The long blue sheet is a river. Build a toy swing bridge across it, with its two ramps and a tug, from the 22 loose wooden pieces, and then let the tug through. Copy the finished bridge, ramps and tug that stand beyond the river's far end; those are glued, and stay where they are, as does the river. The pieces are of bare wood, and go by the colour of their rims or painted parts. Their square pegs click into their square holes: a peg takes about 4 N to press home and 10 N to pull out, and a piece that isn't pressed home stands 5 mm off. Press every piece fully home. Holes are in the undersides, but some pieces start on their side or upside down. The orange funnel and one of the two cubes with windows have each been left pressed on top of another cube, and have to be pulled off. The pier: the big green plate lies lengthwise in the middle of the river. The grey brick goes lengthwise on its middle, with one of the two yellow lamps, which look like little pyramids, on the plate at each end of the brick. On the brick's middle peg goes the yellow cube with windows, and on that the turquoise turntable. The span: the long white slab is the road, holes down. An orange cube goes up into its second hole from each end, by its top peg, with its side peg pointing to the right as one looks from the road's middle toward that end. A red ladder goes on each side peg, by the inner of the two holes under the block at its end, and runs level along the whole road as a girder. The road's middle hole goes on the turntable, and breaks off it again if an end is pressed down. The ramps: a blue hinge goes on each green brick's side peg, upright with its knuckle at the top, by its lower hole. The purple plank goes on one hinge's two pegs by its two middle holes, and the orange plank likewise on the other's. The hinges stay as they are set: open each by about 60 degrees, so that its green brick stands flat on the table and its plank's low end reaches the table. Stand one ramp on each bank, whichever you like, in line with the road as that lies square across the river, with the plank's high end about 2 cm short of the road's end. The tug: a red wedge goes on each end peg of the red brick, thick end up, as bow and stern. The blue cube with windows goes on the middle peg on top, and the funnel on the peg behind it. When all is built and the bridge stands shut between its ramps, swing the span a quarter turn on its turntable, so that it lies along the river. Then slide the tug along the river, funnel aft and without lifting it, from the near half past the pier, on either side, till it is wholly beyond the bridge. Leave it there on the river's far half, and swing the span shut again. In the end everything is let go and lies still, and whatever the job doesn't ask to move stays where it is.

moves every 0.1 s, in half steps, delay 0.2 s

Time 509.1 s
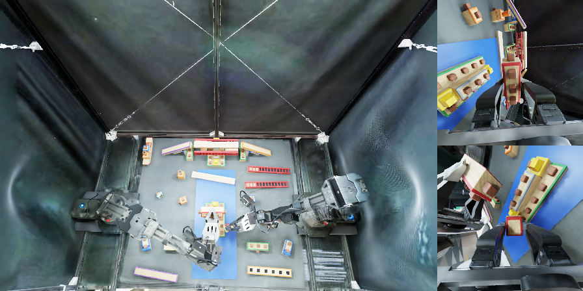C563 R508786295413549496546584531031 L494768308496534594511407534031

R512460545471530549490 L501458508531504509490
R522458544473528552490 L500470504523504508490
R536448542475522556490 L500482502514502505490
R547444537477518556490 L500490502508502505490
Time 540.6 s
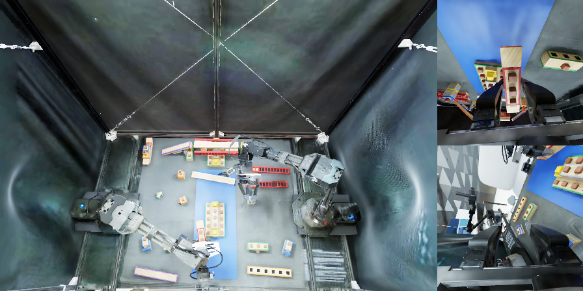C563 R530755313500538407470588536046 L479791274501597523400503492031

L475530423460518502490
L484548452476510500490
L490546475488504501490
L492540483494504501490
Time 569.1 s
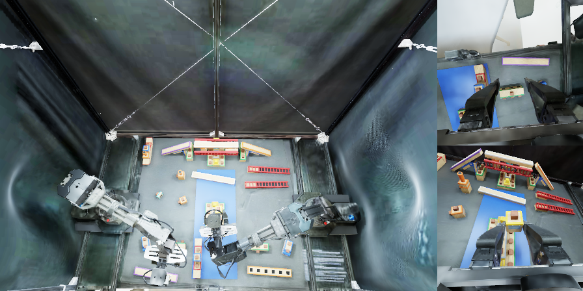C563 R498781307502542591600491502031 L450773256493592462401496509053

R485530491508502517490
R490518497503500510490
R492508499501500508490
R490492501499500508490
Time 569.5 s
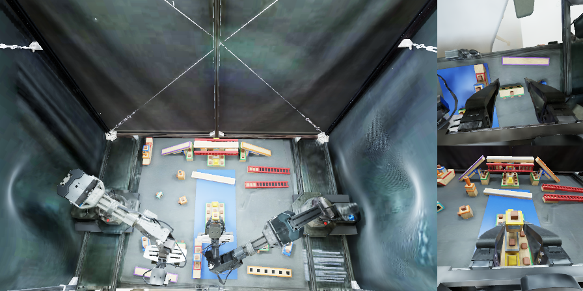C563 R497789305501538593600498500031 L449773256493592462400497509053

R492486499
R494486499
R494486499
R496486500
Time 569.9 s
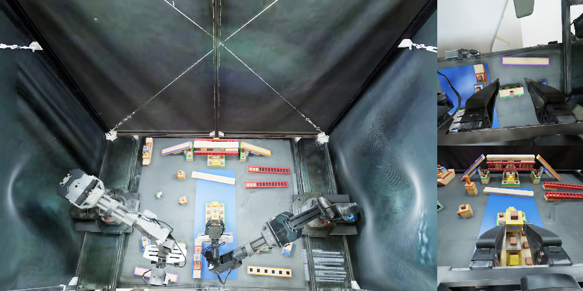C563 R496790305500537593600499500031 L449773256493592462400497509053

R496486500
R496488498
R496486498
R498486500
R498488500
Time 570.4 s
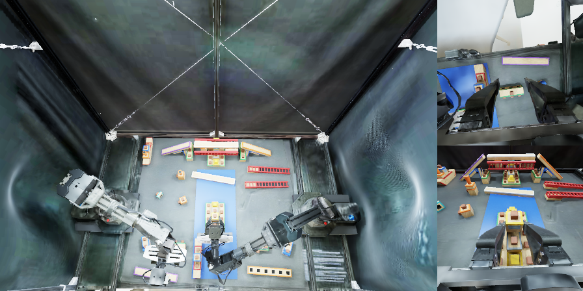C563 R496790305500537593600500500031 L449773256493592462400497509053

R498490500
R500494502
R500496502
hold
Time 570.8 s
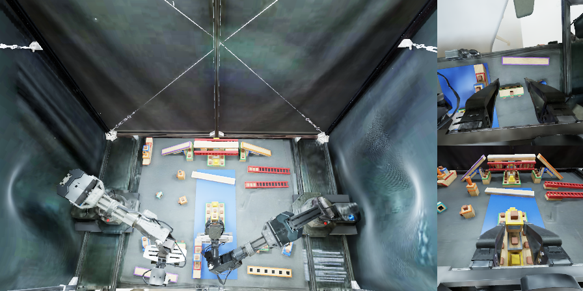C563 R495789305499538593600501500031 L449773256493592462400497509053

hold
hold
R500500500502498498490
R502502502504498496490
R502506500504498496490
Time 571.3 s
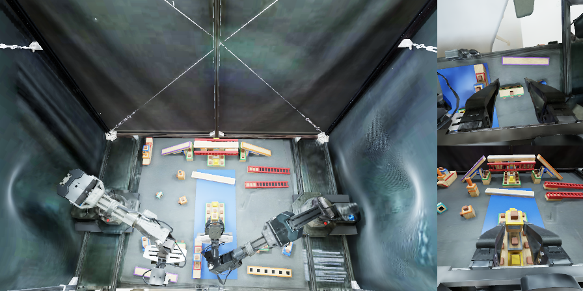C563 R495788305499538593600501500031 L449773256493592462400497509053

R504512500503500494490
R504518500503500492490
R504522500503500492490
R504524498503498494490
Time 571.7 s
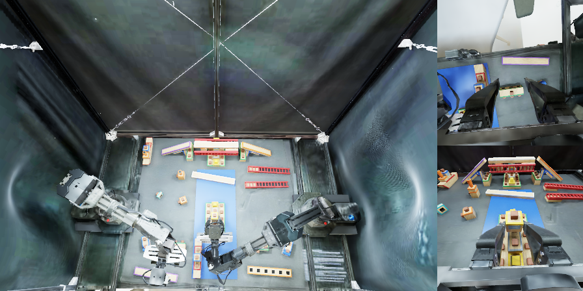C563 R495788305499536593600501500031 L449773256493592462400497509053

R506524501503500494490
R504524500503500494490
R504522500503498494490
R506526499501500494490
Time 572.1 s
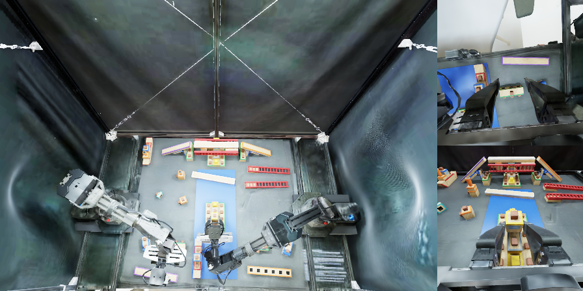C563 R496789306500536593600499500031 L449773256493592462400497509053

R506532499499500494490
R510540497497502494490
R511544493494502495490
R513546495494502495490
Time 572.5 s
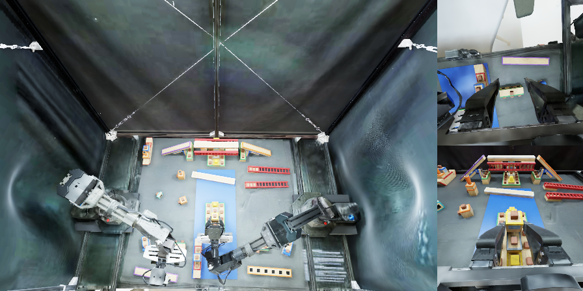C563 R496791305500537593600498500031 L449773256493592462400497509053

R515548493492502495490
R517554492493502493490
R519558494491504491490
R521566490489504491490
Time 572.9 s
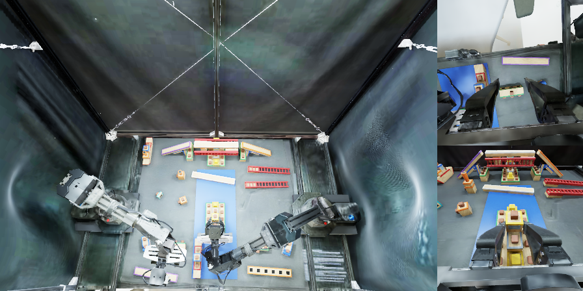C563 R496792305501538592600500499031 L449773256493592462400497509053

R525574488487504491490
R525578486487506491490
R528584485487504489490
R527582487487504487490
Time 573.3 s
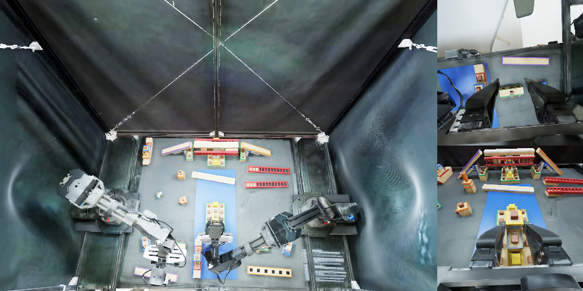C563 R496792305501540592600502498031 L449773256493592462400497509053

R527582487487504487490
R525570490491502487490
R521560492495500489490
R515544493499498492490
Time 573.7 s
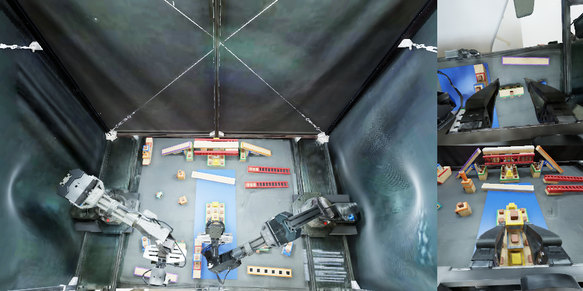C563 R496793305501541591600502497031 L449773256493592462400497509053

R506528497501496494490
R504516500505496494490
R498504504508494497490
R500500504508494497490
R499498506508496497490
R502502502506498497490
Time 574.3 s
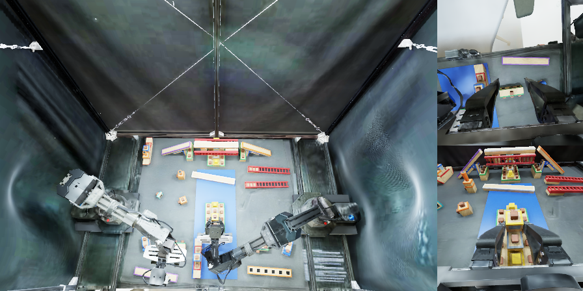C563 R495792305500539592600503499031 L449773256493592462400497509053

R504504502504498496490
R504506502
R504506500
R504506500
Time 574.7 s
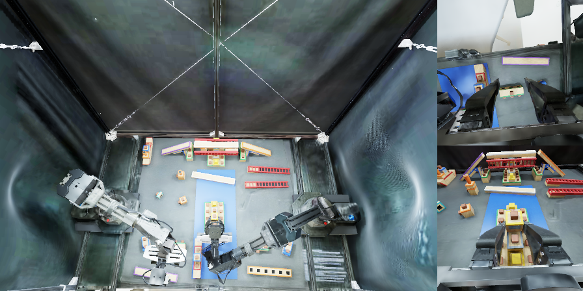C563 R495792306499538593600503500031 L449773256493592462400497509053

R504506500
R504506500
R502506500
R502506500
R502504500
R502504498
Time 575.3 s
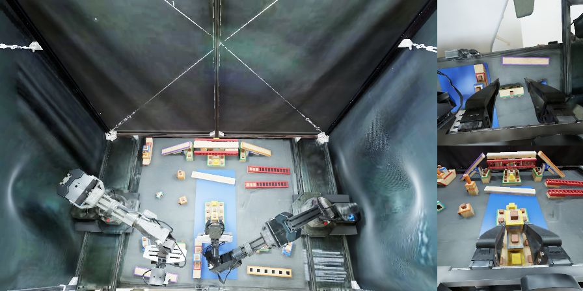C563 R496792306499537593600502500031 L449773256493592462400497509053

hold
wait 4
R500500500500500500524 L505500511500496500500
R500500500500500500524 L510502525502492500500
R500502500500500500520 L518504560502482500500
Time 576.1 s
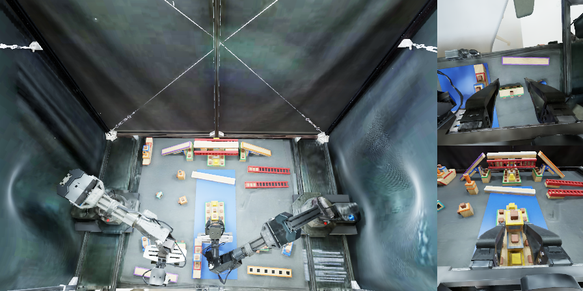C563 R495792306499537593600501501032 L449773256493592462400497509053

L529506593500474498500
L528512623500466498500
L525512637500462498500
R499498488 L511516642502460498500
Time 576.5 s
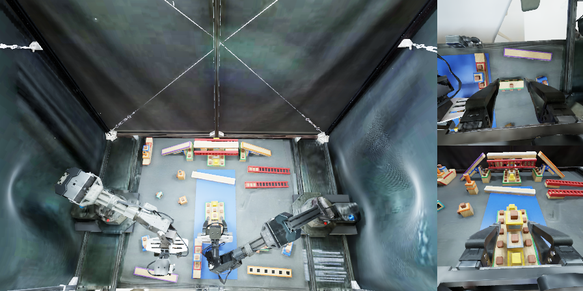C563 R496792306499537593600501501053 L453774272500592462400497494053

R498496474 L500518643502460498500
R497482443 L487522641502460498500
R497470421 L477524640502458500500
R516458419480494494500 L463528637502456500500
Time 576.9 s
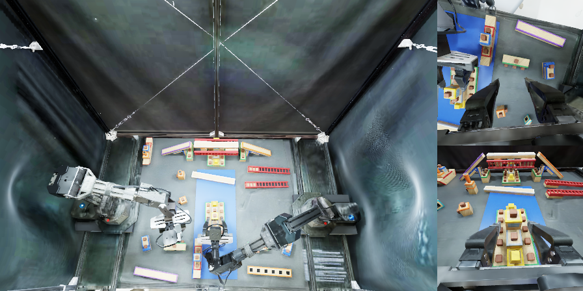C563 R496792303500536593600500500053 L453776293509593463404499472053

R531450427465488489500 L453528630502454500500
R543444450455486490500 L438532623502452500500
R549448469453486489500 L427536618502452502500
R548462480461490492500 L413540608502450502500
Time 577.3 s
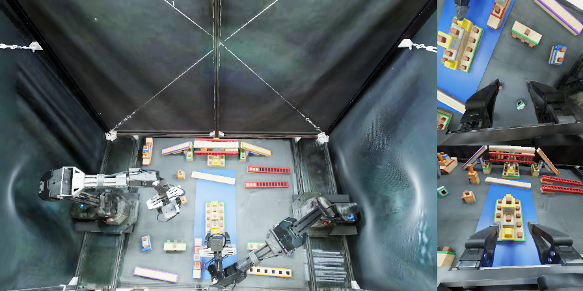C563 R502785289496552585599493508053 L443781318521593469417500444053

R544470482467490493500 L404542597502448504500
R533480489476494496500 L404544579502450504500
R523484490484494498500 L406546563502454504500
R513490495490498499500 L434554536500466504500
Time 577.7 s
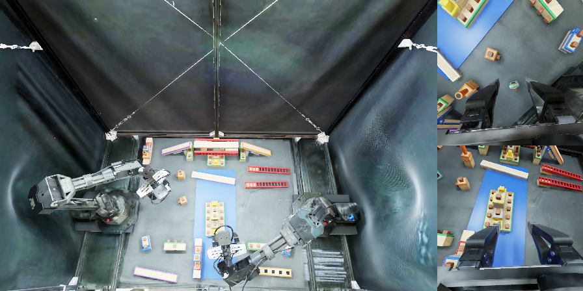C563 R508781288496566575599491514053 L430786332528593478435501424053

R505492494494498501500 L462562516500476502500
R500492496 L486552501498490502500
R500492498 L495542493496496504500
R500492498 L496526496
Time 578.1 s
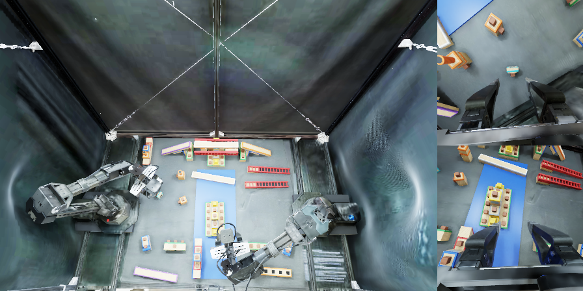C563 R509780287495568573598490515053 L422794337532594484448503414053

R498494496 L494516495
R500494498 L494512495
L494510495
L495510493
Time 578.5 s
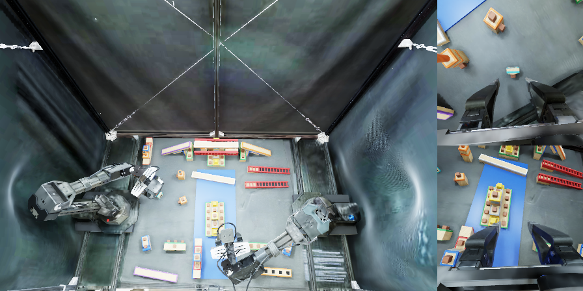C563 R509780287495569572598491516053 L422796337532593484449503414053

L494510495
L496508496
L498504498
hold
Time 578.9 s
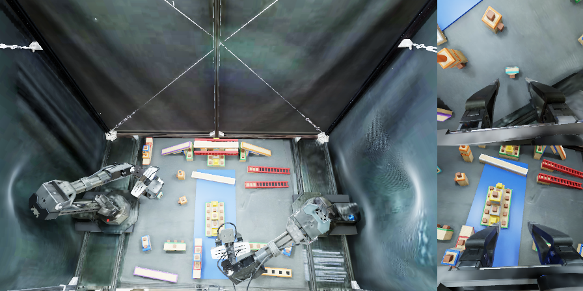C563 R510779287494569572598491516053 L422797337531594483449501414053

hold
hold
L502512496
L507524495
L513538491
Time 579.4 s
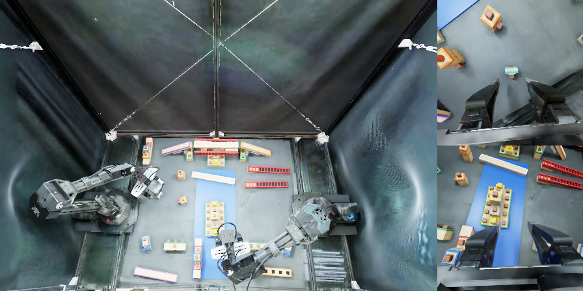C563 R510779287494569572598491516053 L422797336530594483449500414053

L515548487
L513542489
L509530493
L506514497
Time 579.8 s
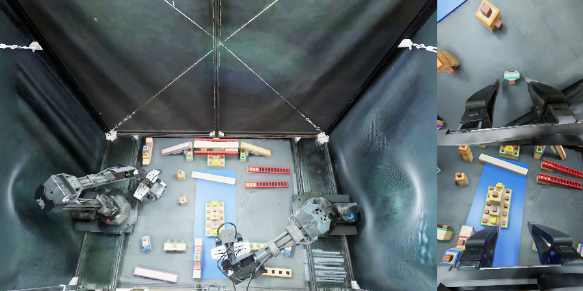C563 R510779287494569572598491516053 L423805335530594482449500414053

L502506496
hold
hold
hold
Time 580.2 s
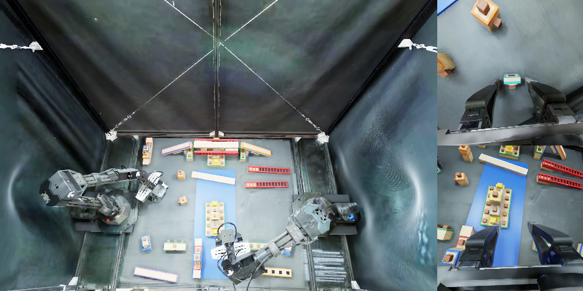C563 R510779287494569572598491516053 L424806335530594483450500413053

L500500498500502500460
L500500500500502500460
L500498500500500500460
L500498500500500500470
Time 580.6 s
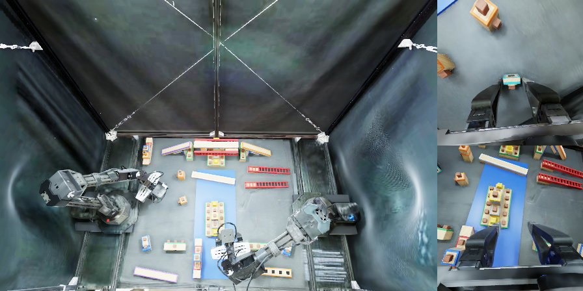C563 R510779287494569572598491516053 L424807334530594483449500414031

L500500500500500500470
L502498502502500500470
hold
hold
hold
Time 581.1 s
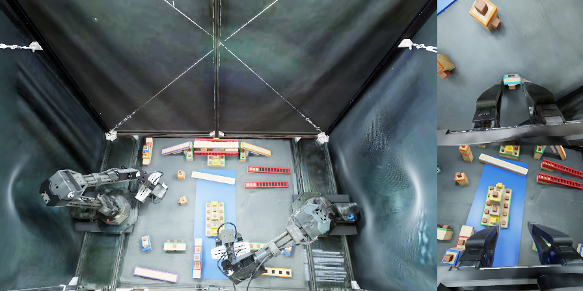C563 R510779287494569572598491516053 L424807334530594483449500414031

hold
hold
hold
L507478507502500496490
L513458511505500494490
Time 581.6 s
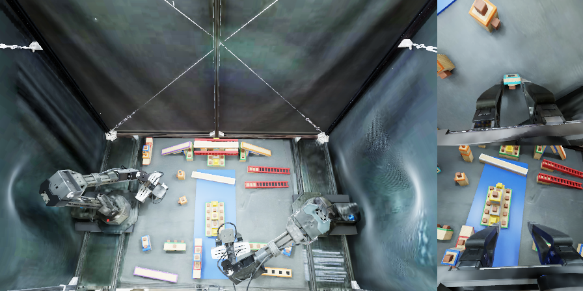C563 R510779287494569572598491516053 L424806334530594483449500414031

L517438512508504499490
L517428508510510503490
R500500502 L520428502517516508490
R502500504 L526430504523520510490
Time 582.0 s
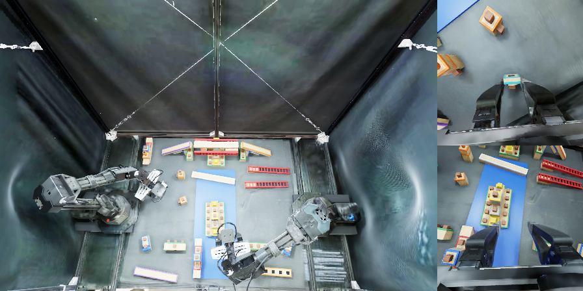C563 R510779287494569572598491516053 L426797335529595486447503415031

R516496520504504500500 L538424502531524515490
R529492535508508501500 L546414500537528518490
R537484554506512501500 L565406492542532522490
R542478564504516500500 L576402487544534526490
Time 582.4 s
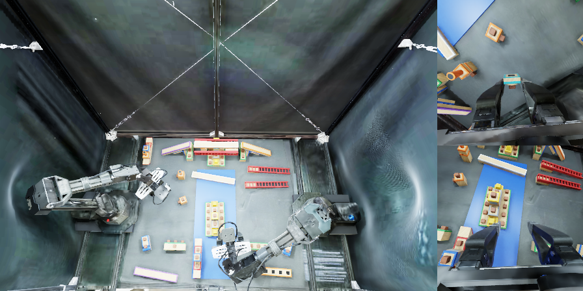C563 R512779289495568573598491515053 L430786335519598497437510423031

R540474570498518500500 L585412472545534530490
R539474572494520499500 L590422464545532532490
R536474566490518501500 L595438453547530531490
R534474562486518501500 L598448445549528531490
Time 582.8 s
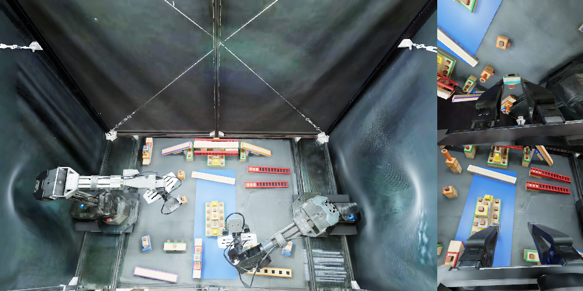C563 R519774299501568573599491507053 L443771330501598520421513441031

R533474555482516500500 L597460435552528527490
R531476553480516500500 L595468429552526525490
R527480549480516500500 L593480427552526521490
R522484544480516500500 L591488426552526519490
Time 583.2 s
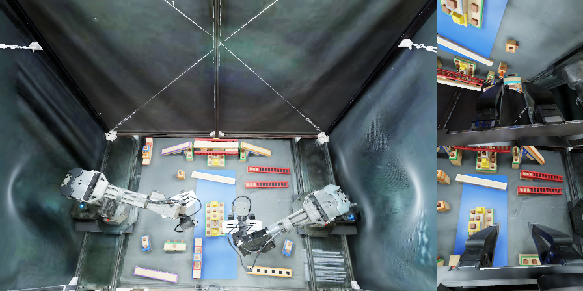C563 R524768308506575565600494498053 L460765319489586549409511460031

R516488538482514500500 L594500437553526517490
R513494533484514498500 L594508445553526515490
R506500525488512497500 L594514467551526513490
R500508520492510495500 L592516483549524513490
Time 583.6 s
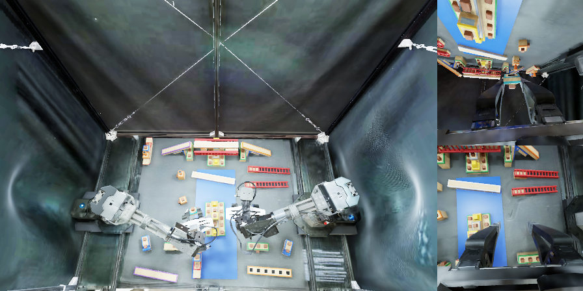C563 R528765314510582556599494491053 L476766307489565576402508479031

R495512514495508493500 L582514500541520510490
R489512511497508494500 L573514509535518507490
R487512507499506494500 L555520511526512504490
R489512507500506496500 L543528514518508502490
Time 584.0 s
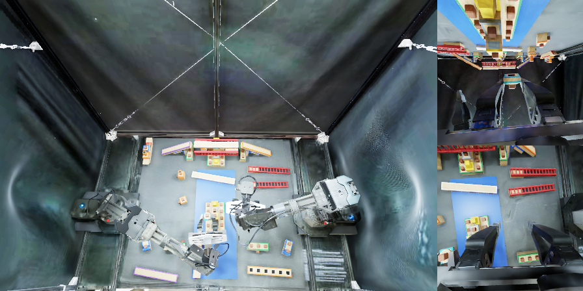C563 R528765317514584552599492487053 L490773304496542591400501495031

R492510503 L525522512510504499490
R491508505 L517514512
R493508505 L511496509
R492508503 L509490509
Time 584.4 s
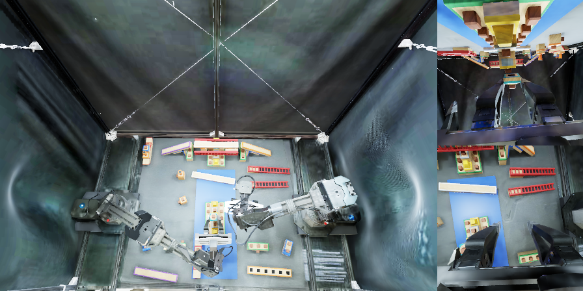C563 R528766317515584552599491486053 L494780305499534594400498499031

R493508505 L507490509
R494508503 L507490509
R496506504 L507488509
R496502502 L507490509
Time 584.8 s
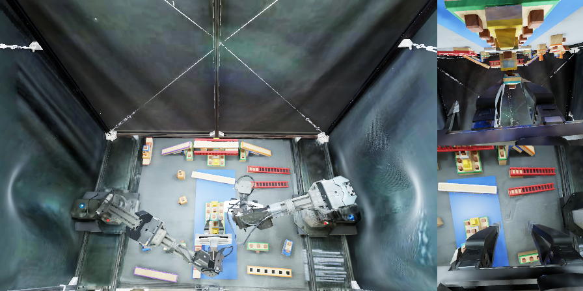C563 R527766317516584552598490485053 L494780305499534594400499499031

L505490507
L503490506
L502490500
L500490500
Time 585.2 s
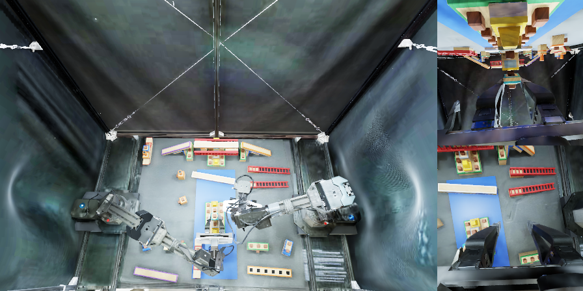C563 R527767318517584552598490485053 L495780306499535594400500499031

L500492500
L500492500
L500494500
L500494500
L500492500
L500494498
L500496498
hold
